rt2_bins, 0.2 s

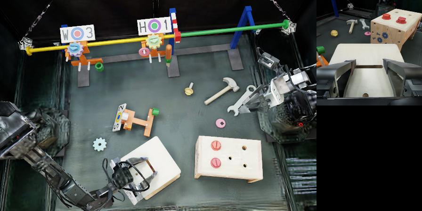R -29 -241 261, -8 77 -63, -56 49 67, 64. L -170 58 128, 47 -83 -30, -87 -49 1, 48. Camera -309 23 1003, 37 -1 -93, -6 -100 -2

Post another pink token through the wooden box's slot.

0 128 128 128 128 128 128 0 136 132 147 133 123 140 58
